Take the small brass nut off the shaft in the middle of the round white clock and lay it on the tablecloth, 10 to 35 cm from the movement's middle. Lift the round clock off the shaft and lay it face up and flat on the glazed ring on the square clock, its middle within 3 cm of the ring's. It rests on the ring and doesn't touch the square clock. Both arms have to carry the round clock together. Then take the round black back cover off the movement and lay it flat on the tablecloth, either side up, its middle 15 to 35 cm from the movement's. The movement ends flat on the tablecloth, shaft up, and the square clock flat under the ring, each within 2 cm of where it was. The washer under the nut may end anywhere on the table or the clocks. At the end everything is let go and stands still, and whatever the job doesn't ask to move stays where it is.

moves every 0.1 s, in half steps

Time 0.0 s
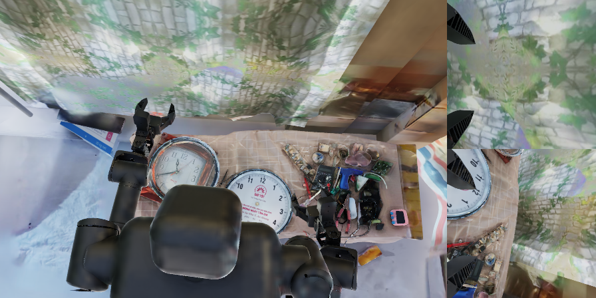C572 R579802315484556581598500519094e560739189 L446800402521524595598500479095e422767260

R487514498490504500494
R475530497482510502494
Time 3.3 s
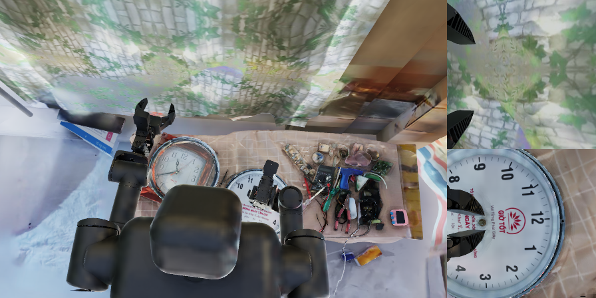C572 R541845309500600500594500467023e558766238 L446800402521524595598500479095e422767260

R499510496
R499514494
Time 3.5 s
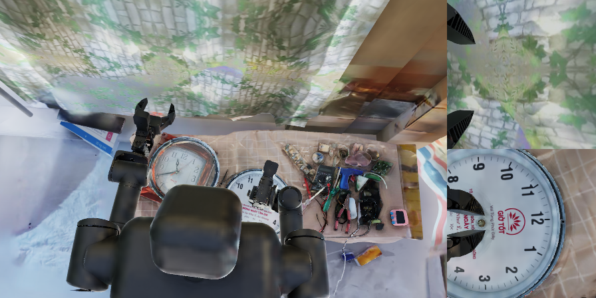C572 R540845309500600501594501467023e559766238 L446800402521524595598500479095e422767260

R499510494e541494502
R501510496e550492506
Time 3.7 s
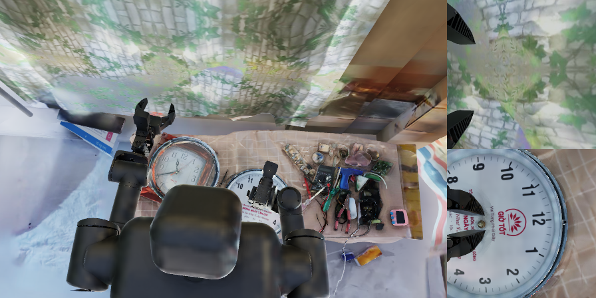C572 R540846308499600500594501466023e562766238 L446800402521524595598500479095e422767260

R504514497
R496512501
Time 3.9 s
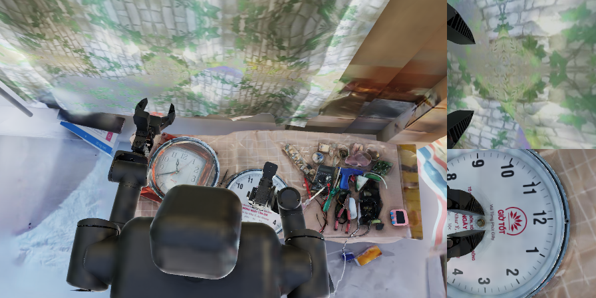C572 R540848308500600500594500467023e565765238 L446800402521524595598500479095e422767260

R500508502e526494509
R502506502e533494510
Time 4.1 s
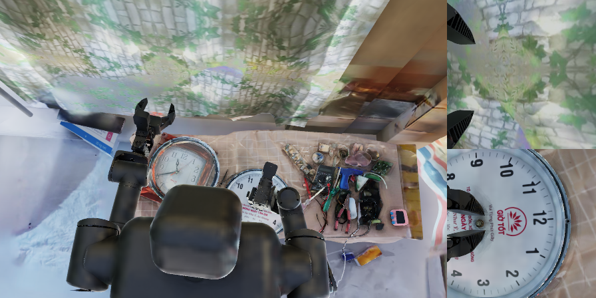C572 R540849308500600500594500467023e567765239 L446800402521524595598500479095e422767260

R502506500
R498506498
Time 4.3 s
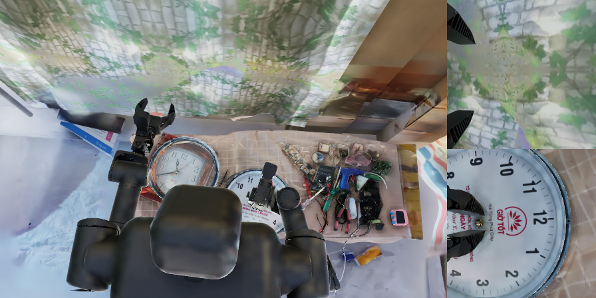C572 R540849308500600500594500467023e568764239 L446800402521524595598500479095e422767260

R500506502
R502508502e520496510
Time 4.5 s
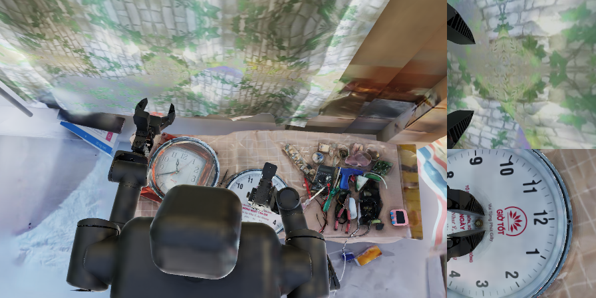C572 R540850308499600500594501467023e569764240 L446800402521524595598500479095e422767260

R502508502e525494511
R500500500
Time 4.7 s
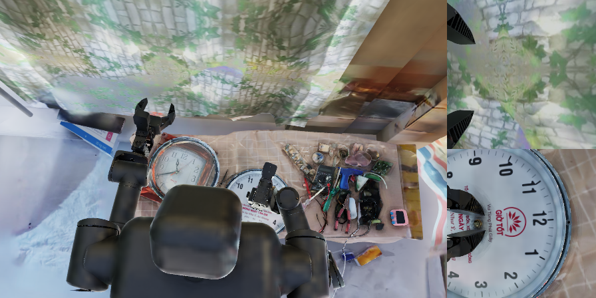C572 R540850308499600500594501467023e571764240 L446800402521524595598500479095e422767260

hold
R500498500
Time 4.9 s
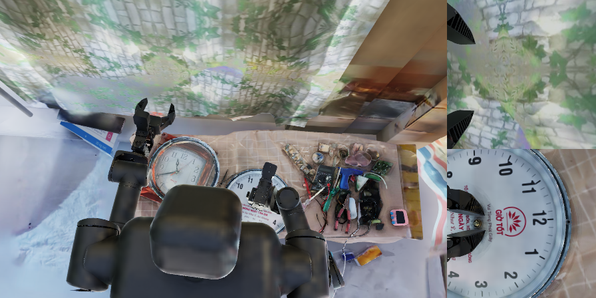C572 R540850308500600500594500467023e571764240 L446800402521524595598500479095e422767260

hold
hold
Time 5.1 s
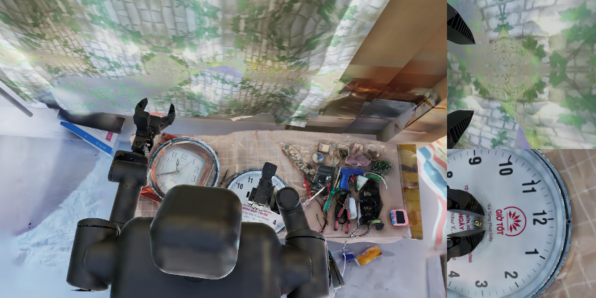C572 R540850308500600500594500467023e571764240 L446800402521524595598500479095e422767260

hold
R500496500
R502492502
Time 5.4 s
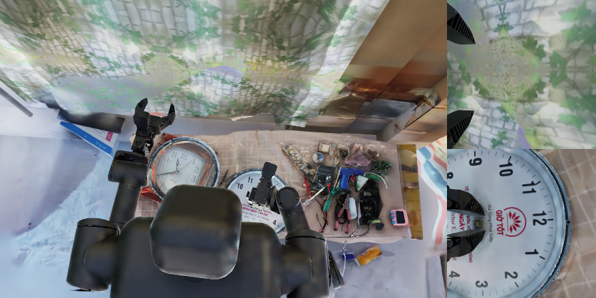C572 R540849308500600500594500467023e571764240 L446800402521524595598500479095e422767260

R502494500
R504498499
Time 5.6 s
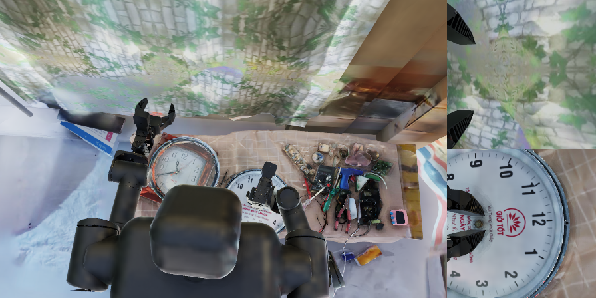C572 R540849308500600500594501467023e571764240 L446800402521524595598500479095e422767260

R504500497500500500483
R504502499500500500483
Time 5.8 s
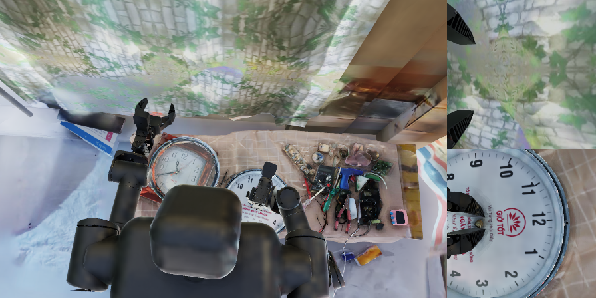C572 R540848308500600500594501467014e571764240 L446800402521524595598500479095e422767260

R504502499500500500488
hold
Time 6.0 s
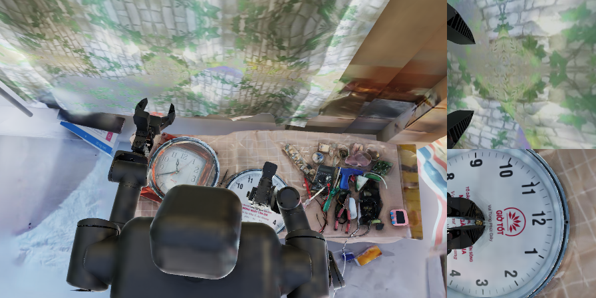C572 R540848308500600501594501467007e571764240 L446800402521524595598500479095e422767260

hold
hold
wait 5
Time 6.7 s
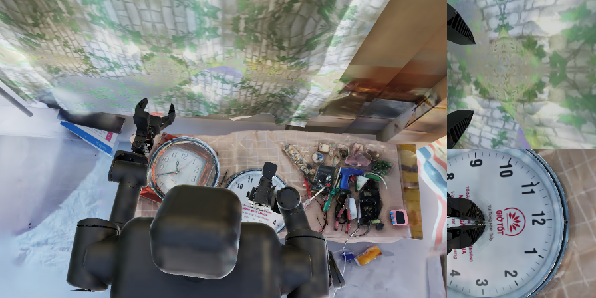C572 R540848308500600501594501467006e571764240 L446800402521524595598500479095e422767260

R502502498500500500512
R502502498500500500512
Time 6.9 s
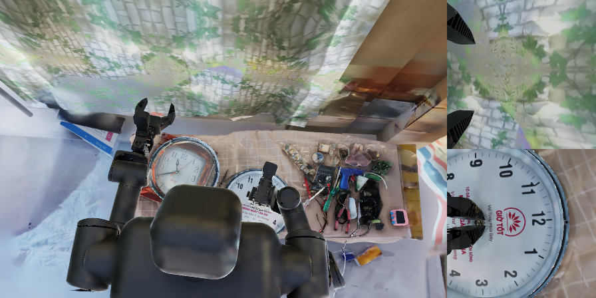C572 R540848308499600501594501467011e571764240 L446800402521524595598500479095e422767260

R502502498500500500510
R502502498500500500505
